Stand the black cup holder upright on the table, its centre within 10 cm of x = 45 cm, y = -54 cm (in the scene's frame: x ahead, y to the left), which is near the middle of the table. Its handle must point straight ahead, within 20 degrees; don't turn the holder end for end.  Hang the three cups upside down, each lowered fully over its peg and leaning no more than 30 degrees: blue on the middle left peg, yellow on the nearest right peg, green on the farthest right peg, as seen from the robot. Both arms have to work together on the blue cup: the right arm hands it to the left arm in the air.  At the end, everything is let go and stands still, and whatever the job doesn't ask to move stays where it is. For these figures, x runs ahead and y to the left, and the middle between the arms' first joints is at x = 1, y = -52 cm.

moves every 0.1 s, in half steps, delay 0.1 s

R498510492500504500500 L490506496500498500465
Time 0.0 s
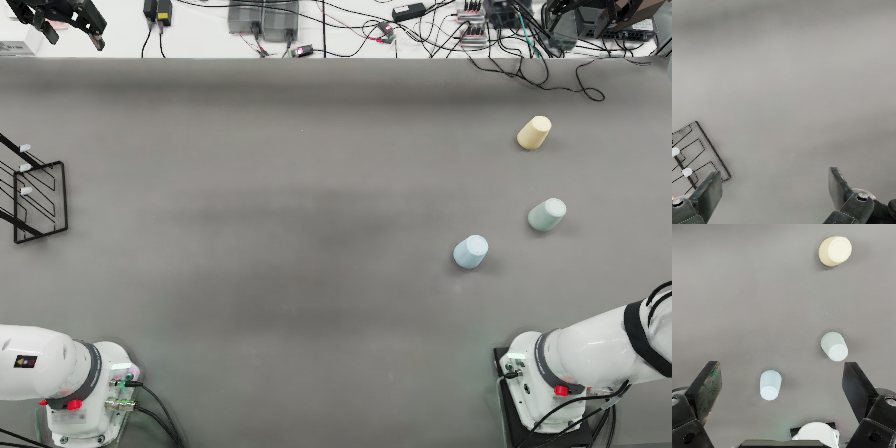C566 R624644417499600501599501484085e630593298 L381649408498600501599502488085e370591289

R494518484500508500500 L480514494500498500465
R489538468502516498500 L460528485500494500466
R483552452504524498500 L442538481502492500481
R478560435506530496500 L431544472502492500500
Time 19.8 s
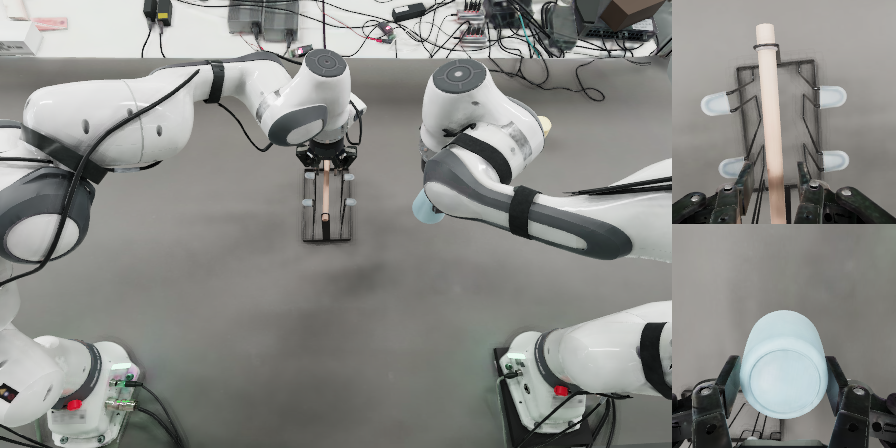C566 R560691351515599500503499400060e624589263 L501715379500600501600500499037e406614312

L498514498
L500510500
L504506502
L506504504
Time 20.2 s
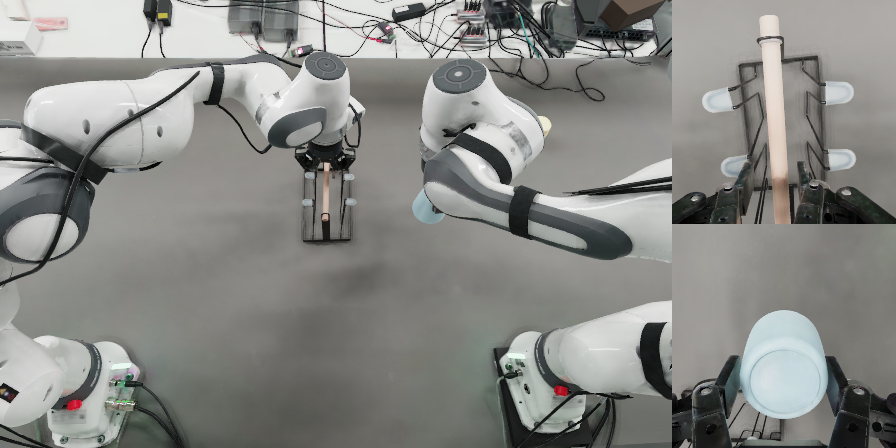C566 R560691351515599500503499400060e624589263 L500716378499600500600501499037e406613312

L506504504
L506504504
L506490504
L506476504
L506452504
L506430502
L496418498506510492500
L490412496510518488500
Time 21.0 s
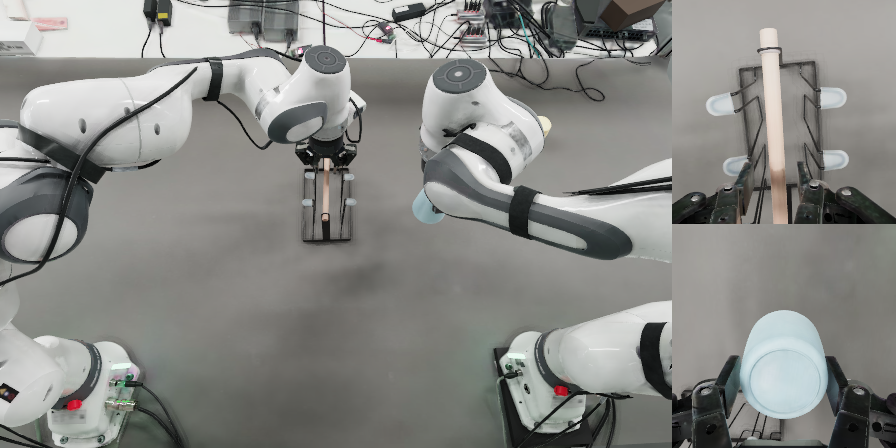C566 R560691351515599500503499400060e624589263 L502711380501600502600499499037e404612311

L474424491516528480540
L462438487523536477540
R488500506 L450458483525538475540
R476498509 L440470479527540475536
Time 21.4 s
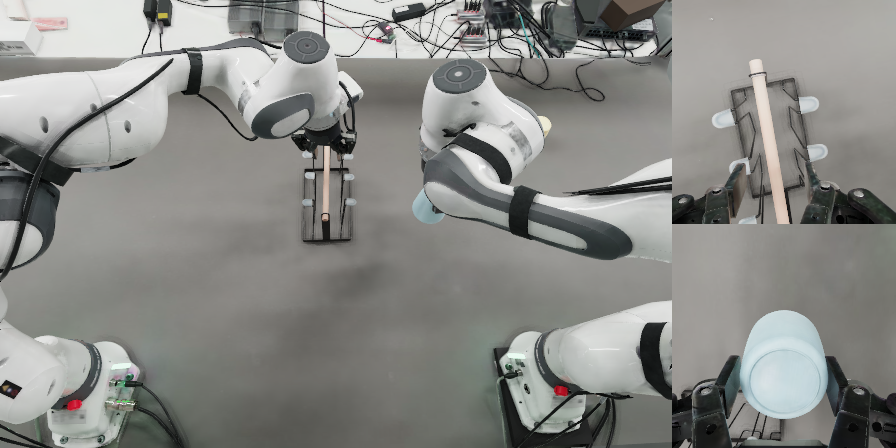C566 R560691351515599500503499400060e624589263 L501701382513598512598489484062e398605306

R449498521 L439478477527540475523
R425498528 L441484477527540475511
R403498538 L444486479529540475500
R389504545 L448488483531540475500
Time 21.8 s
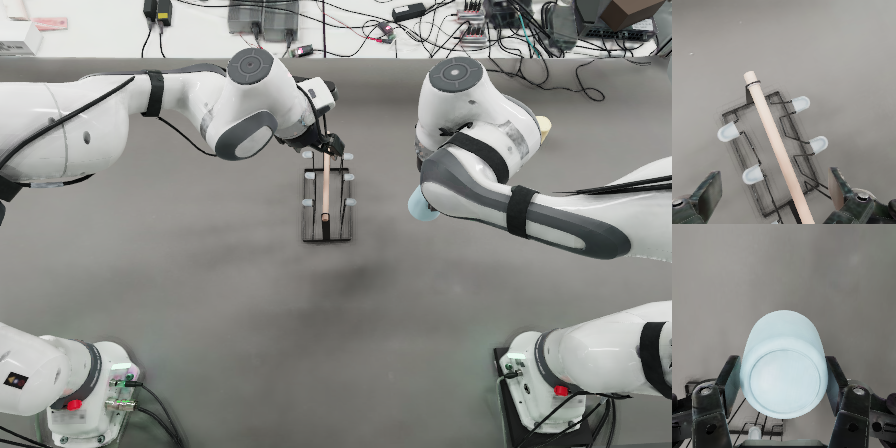C566 R555689352514599502505502400060e623589266 L496699381531593520590478462085e390597298

R385510547496506498490 L452488485531538475500
R385512549494506498490 L454488487533538475500
R385512547492506498490 L460488489531534479500
R413510534492506498490 L464488493526526485500
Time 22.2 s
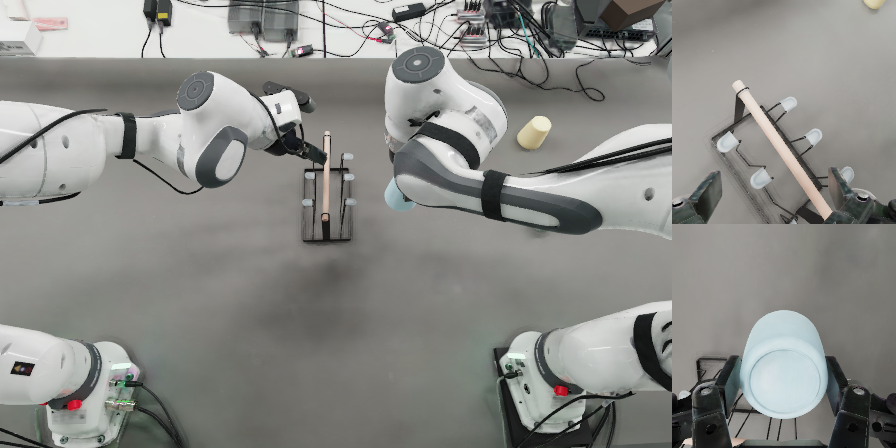C566 R541689359513599504506503400060e619590277 L492699380550583524576471442085e385594293

R415508530492508496490 L468486495524524487500
R439506521492508494490 L476486497520518490500
R427504522494508494490 L478484499520520488500
R442504517494508496490 L482486500518516490500
